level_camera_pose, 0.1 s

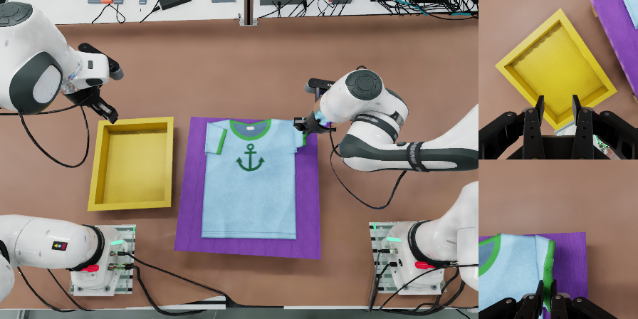R 195 848 386, -12 97 19, 99 14 -9, 12. L -386 702 373, 0 100 0, 82 0 -58, 40. Camera 1043, -3 95 32, 100 3 0
R549712347488597519599514491012 L404676343500600500582500442040

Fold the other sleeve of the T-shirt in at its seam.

R543708345494597522600506499000
